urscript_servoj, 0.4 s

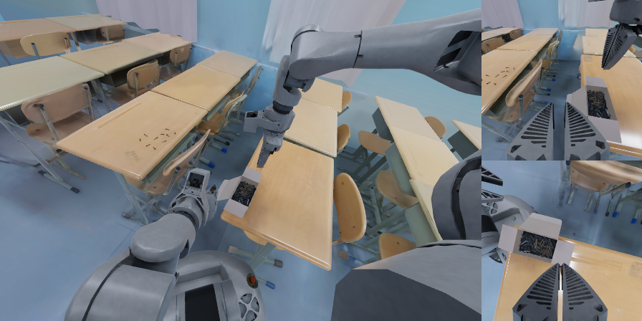R joints 68 -56 -127 -117 62 -68 34, 446 -258 134, 1 0 -100, 92 -38 0, 5. L joints 80 1 45 -154 27 74 -2, 384 -56 120, 73 -34 -60, -43 -90 0, 23. Base. Head -18 48. Camera 53 8 613, 63 -29 -72, -26 -95 17
servoj([1.1909, -0.9811, -2.2126, -2.0412, 1.0824, -1.1825, 0.5936]) # right
rq_move(244) # right
servoj([1.3963, 0.0181, 0.7778, -2.6805, 0.4772, 1.2967, -0.0410]) # left
rq_move(206) # left
set_base([0.000, 0.000, 0.0000])
set_head([-0.3116, 0.8360])

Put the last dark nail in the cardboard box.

servoj([1.1212, -0.9534, -2.1203, -2.1537, 1.4264, -1.2826, 0.2381]) # right
rq_move(255) # right
rq_move(205) # left
set_head([-0.3109, 0.8337])
